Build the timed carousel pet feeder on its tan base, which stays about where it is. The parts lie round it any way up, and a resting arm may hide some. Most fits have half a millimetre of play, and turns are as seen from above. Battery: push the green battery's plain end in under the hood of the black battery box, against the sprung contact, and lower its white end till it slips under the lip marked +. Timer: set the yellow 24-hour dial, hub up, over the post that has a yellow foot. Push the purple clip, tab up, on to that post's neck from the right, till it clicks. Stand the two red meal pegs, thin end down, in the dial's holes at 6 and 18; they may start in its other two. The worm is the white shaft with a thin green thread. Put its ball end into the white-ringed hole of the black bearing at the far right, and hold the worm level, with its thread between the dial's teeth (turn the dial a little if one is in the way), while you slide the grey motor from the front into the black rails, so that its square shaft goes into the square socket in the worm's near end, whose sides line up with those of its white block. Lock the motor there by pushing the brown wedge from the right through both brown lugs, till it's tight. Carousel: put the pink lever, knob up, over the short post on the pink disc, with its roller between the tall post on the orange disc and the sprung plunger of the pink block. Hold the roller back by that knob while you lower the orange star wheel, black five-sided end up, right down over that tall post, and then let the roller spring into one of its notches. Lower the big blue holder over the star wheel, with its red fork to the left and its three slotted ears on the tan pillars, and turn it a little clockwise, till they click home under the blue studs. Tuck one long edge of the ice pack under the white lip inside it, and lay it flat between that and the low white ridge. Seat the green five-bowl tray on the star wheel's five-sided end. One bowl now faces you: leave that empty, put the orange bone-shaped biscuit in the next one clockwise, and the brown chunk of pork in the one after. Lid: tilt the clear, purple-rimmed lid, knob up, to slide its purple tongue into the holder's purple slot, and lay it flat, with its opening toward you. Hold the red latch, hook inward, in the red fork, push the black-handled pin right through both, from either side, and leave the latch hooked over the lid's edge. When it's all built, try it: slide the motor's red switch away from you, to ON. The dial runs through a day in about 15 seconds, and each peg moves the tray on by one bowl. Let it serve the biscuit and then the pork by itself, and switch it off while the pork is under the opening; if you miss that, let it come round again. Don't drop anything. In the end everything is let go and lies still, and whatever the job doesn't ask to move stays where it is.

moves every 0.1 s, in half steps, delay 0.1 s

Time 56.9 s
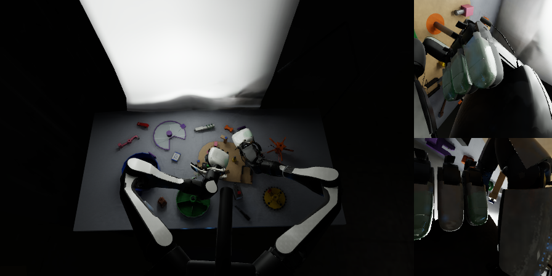C565 R541794375459591495521504402000 L509787351512599511530486594000

R500522477492500500500
R500522477492500500500
R500522477492500500500
R501522480492500500500 L502504499
R499522479491500502500 L501510496498500499500
R500522477491500502500 L499516496
R500522477492498500500 L499518498
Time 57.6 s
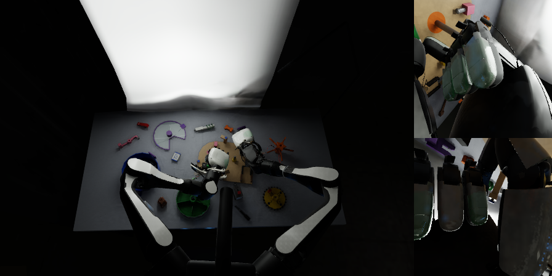C565 R541794375459591495521504402000 L510788351513599510530486594000

R500522477492498500500 L499518498498500501500
R499522479492498500500 L499516498
R501520480492500500500 L501516498
R500522477491500502500 L501518496
R500522477491498502500 L501512496
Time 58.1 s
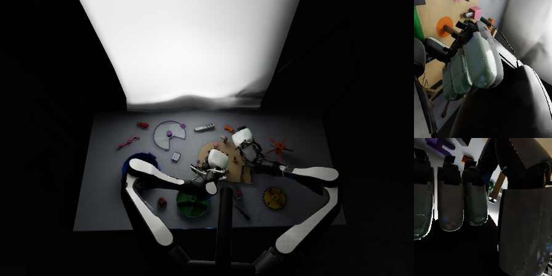C565 R541794375459591495521504402000 L509791351512599510530486594000

R500522477492498500500 L501508496
R500522477490500499500 L501506496
R500522477490500499500 L501506496
R500522477491500502500 L499506496
R500522477491500502500 L499506496
